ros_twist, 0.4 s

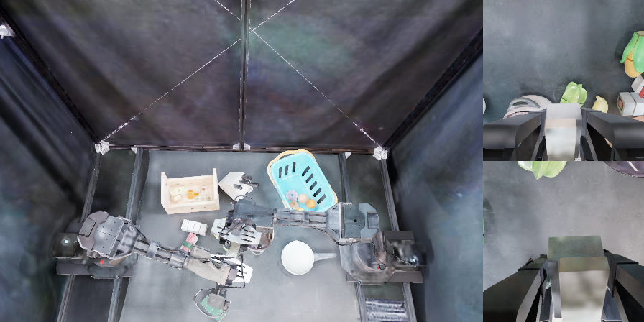R -8 22 147, -20 4 -98, -26 -97 1, 33. L -51 32 142, 26 -5 -96, 25 97 2, 33. Camera -222 9 1248, 43 -1 -90, 2 -100 2

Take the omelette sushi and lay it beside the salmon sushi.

right_twist: {linear: {x: 0.000, y: -0.001, z: -0.001}, angular: {x: 0.01, y: 0.00, z: 0.00}}
right_gripper: {position: 0.063}
left_twist: {linear: {x: 0.002, y: 0.001, z: 0.002}, angular: {x: 0.00, y: 0.00, z: -0.01}}
left_gripper: {position: 0.000}
